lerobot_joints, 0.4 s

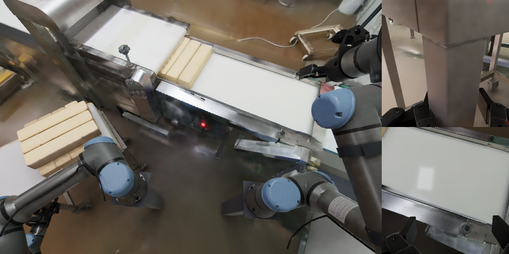R joints -73 -53 -112 -77 82 15, 368 -371 427, 49 0 -87, -1 -100 -1, 88. L joints 41 -182 -63 -88 34 157, -62 907 -366, 95 16 -25, 17 -99 0, 54. Camera -119 29 920, 46 2 -89, 9 -100 2
{"right_j1.pos": -73.0, "right_j2.pos": -52.9, "right_j3.pos": -112.0, "right_j4.pos": -76.6, "right_j5.pos": 81.9, "right_j6.pos": 15.0, "right_grip.pos": 100, "left_j1.pos": 41.4, "left_j2.pos": -182.5, "left_j3.pos": -63.4, "left_j4.pos": -88.1, "left_j5.pos": 34.5, "left_j6.pos": 157.3, "left_grip.pos": 61}

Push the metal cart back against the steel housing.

{"right_j1.pos": -73.0, "right_j2.pos": -52.9, "right_j3.pos": -112.0, "right_j4.pos": -76.6, "right_j5.pos": 81.9, "right_j6.pos": 15.0, "right_grip.pos": 100, "left_j1.pos": 42.7, "left_j2.pos": -181.7, "left_j3.pos": -67.6, "left_j4.pos": -86.2, "left_j5.pos": 34.7, "left_j6.pos": 158.6, "left_grip.pos": 60}
